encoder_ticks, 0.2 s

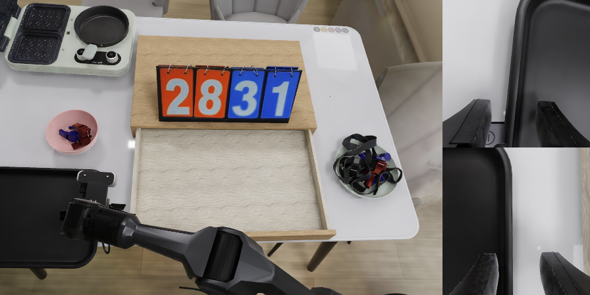R joints 70 138 -122 -22 69 79, 252 178 52, 35 6 -94, -3 -100 -7, 32. L joints 55 116 -63 -40 48 81, 280 529 20, 39 -21 -90, -1 -97 23, 32. Camera -9 -8 869, 47 -11 -88, -6 -99 10
2842,3621,661,1794,2833,2952,32,2673,3368,1327,1594,2599,2968,32

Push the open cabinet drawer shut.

2843,3593,651,1790,2823,2954,32,2673,3368,1325,1596,2602,2965,32
